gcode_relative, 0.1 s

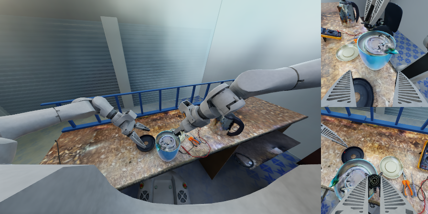R 166 -80 233, 41 27 -87, 55 -84 0, 29. L 163 118 173, -7 -71 -70, -100 9 1, 118. Base. Camera -219 26 656, 84 0 -54, 0 -100 0

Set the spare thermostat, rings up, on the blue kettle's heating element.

T1 G91 G1 X-5.1 Y13.5 Z-1.0 A0.2 B-0.1 C1.6 S18.6
T2 G91 G1 X0.0 Y0.0 Z0.0 A0.0 B0.0 C0.0 S119.7
